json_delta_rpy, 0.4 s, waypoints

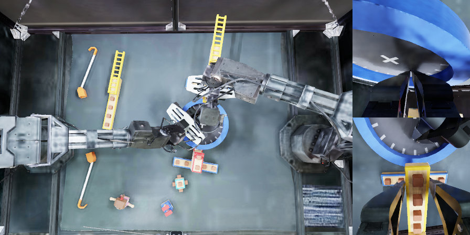R 155 -106 119, -6 0 -100, 17 99 -1, 31. L 103 -89 61, 37 -55 -74, 74 66 -12, 0. Camera 0 -7 853, 11 1 -99, 0 -100 -1

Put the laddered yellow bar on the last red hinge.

{"right": {"position": {"x": 0.3, "y": 8.7, "z": 24.7}, "rotation": {"roll": 3.2, "pitch": -0.8, "yaw": 0.1}, "grip": 0.00}, "left": {"position": {"x": -1.5, "y": 12.6, "z": -27.8}, "rotation": {"roll": 3.4, "pitch": 0.7, "yaw": 0.7}}}
